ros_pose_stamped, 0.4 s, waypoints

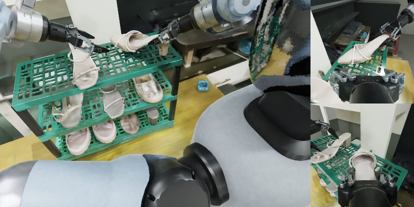R 494 -8 528, 65 50 -57, 62 -78 1, 59. L 512 177 547, 18 -81 -56, -98 -22 0, 102. Camera -70 266 887, 59 -29 -75, -44 -90 0
right_pose: {position: {x: 0.4937, y: -0.0081, z: 0.5277}, orientation: {x: -0.837, y: -0.293, z: -0.437, w: 0.148}}
right_gripper: {position: 0.0590}
left_pose: {position: {x: 0.5115, y: 0.1771, z: 0.5474}, orientation: {x: 0.689, y: -0.553, z: 0.364, w: 0.295}}
left_gripper: {position: 0.1024}

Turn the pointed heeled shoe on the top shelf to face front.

right_pose: {position: {x: 0.5063, y: -0.0224, z: 0.5249}, orientation: {x: -0.786, y: -0.412, z: -0.410, w: 0.213}}
right_gripper: {position: 0.0187}
left_pose: {position: {x: 0.5116, y: 0.1771, z: 0.5474}, orientation: {x: 0.690, y: -0.552, z: 0.364, w: 0.295}}
left_gripper: {position: 0.1030}
